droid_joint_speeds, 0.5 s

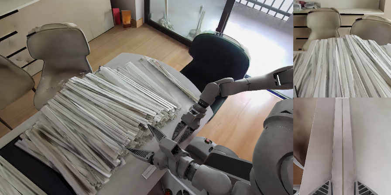R joints -57 -42 -40 -121 -5 -29 46, 258 73 18, 2 72 -70, 100 -3 0, 27. L joints 128 -4 -9 -164 -6 16 -5, 338 272 287, 93 3 -36, 3 -100 0, 119. Camera 114 473 1005, 38 -42 -82, -74 -67 0

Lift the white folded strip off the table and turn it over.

[-0.02, -0.06, 0.10, -0.32, 0.04, -0.27, 0.08, 1.00, 0.00, 0.00, 0.00, 0.00, 0.00, 0.00, 0.00, 0.01]
